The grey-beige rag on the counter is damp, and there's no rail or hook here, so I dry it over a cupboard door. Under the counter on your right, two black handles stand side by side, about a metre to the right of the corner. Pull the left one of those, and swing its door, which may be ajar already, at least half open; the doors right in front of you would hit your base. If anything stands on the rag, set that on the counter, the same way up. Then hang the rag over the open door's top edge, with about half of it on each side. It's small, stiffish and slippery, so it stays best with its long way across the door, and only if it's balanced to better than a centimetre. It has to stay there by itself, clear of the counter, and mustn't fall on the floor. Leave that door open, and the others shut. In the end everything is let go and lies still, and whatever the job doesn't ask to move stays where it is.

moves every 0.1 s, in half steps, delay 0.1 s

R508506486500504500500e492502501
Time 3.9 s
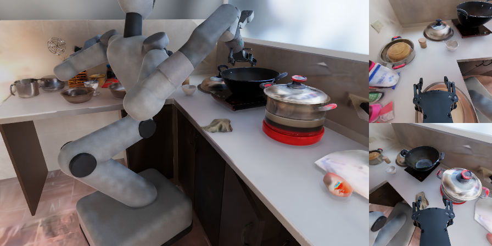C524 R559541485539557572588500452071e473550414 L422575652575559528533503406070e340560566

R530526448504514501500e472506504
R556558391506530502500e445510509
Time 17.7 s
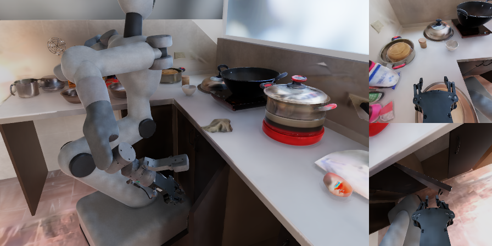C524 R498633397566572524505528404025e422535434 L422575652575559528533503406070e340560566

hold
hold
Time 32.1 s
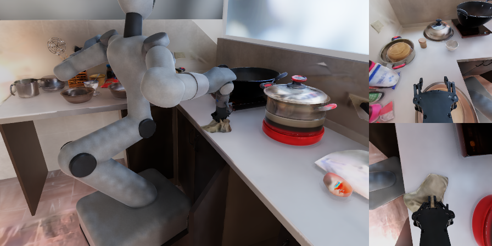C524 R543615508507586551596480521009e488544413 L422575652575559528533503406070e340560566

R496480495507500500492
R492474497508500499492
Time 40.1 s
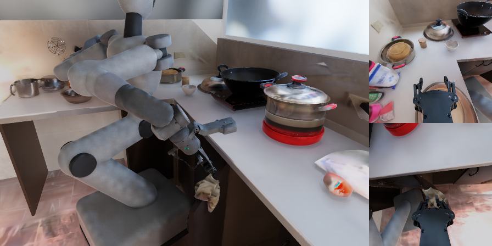C524 R523611406548578540534525409024e429541428 L422575652575559528533503406070e340560566

hold
hold
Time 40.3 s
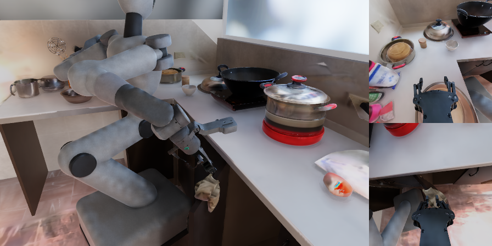C524 R523610407548578540534526409024e429541428 L422575652575559528533503406070e340560566

hold
hold
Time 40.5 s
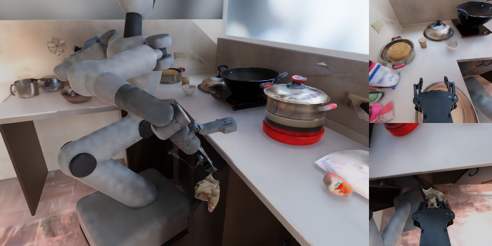C524 R523610407548578540534526409024e429541428 L422575652575559528533503406070e340560566

hold
hold
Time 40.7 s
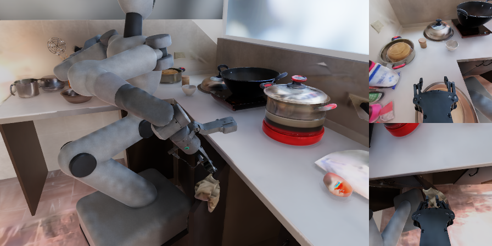C524 R523610407548578540534526409024e429541428 L422575652575559528533503406070e340560566

hold
hold
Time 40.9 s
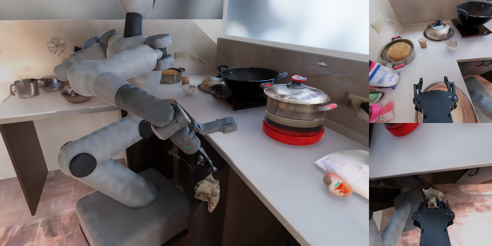C524 R523610407548578540534526409024e429541428 L422575652575559528533503406070e340560566

hold
hold
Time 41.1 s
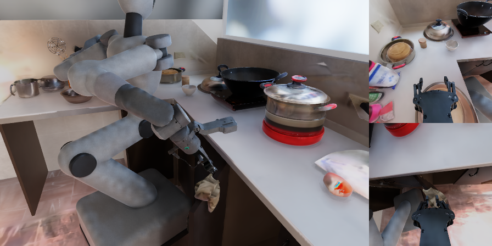C524 R523610407548578540534526409024e429541428 L422575652575559528533503406070e340560566

done
